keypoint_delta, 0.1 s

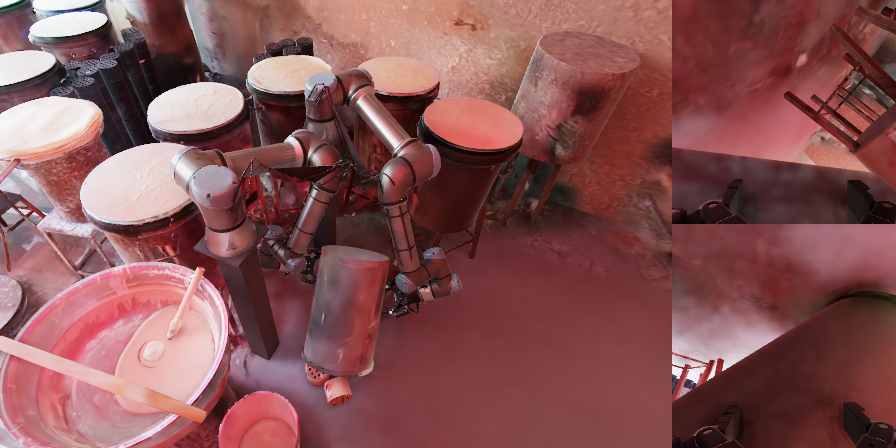R 190 1350 826, -88 47 3, 6 18 -98, 88. L -35 1315 971, 93 35 10, 17 -66 73, 88. Camera 1602, 0 73 68, 100 0 0

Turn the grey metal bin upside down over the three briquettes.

R491474459496491501500497493 L498468485515507450483500455
